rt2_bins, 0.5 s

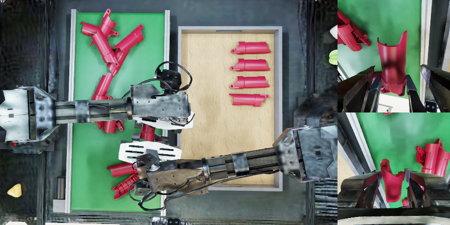R -37 77 130, 30 19 -93, 12 96 24, 40. L -1 62 138, -15 32 -93, -13 -94 -31, 63. Camera 10 -1 885, 3 3 -100, 2 -100 -3

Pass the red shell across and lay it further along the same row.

0 156 106 121 123 135 93 255 171 130 151 108 130 111 4
